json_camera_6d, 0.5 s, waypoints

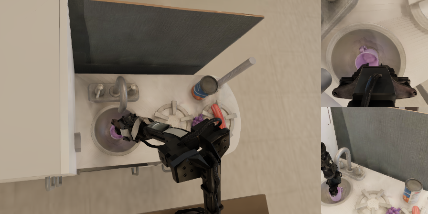R -114 80 752, -32 23 92, 78 62 12, 22. Camera 765, 29 -26 -92
{"arm": {"position": [-0.114, 0.080, 0.752], "rotation": [0.540, -0.754, 0.375, 0.780, 0.615, 0.115], "gripper": 0.022}}

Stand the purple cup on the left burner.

{"arm": {"position": [-0.111, 0.082, 0.758], "rotation": [0.546, -0.750, 0.375, 0.776, 0.621, 0.112], "gripper": 0.023}}
